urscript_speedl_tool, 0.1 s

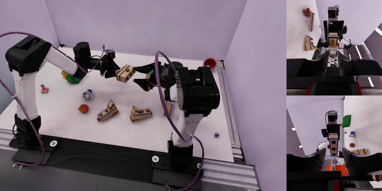R -26 531 665, -78 5 63, 0 100 -8, 61. L -113 532 689, 99 1 -16, 2 -100 7, 31. Camera 727, 0 71 70, 100 0 0

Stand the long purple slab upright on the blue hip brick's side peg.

speedl(in_tool([0.010, -0.006, 0.075, 0.01, 0.05, -0.02]), a=5) # right
rq_move(87) # right
speedl(in_tool([0.000, 0.000, 0.000, 0.00, 0.00, 0.00]), a=5) # left
rq_move(202) # left
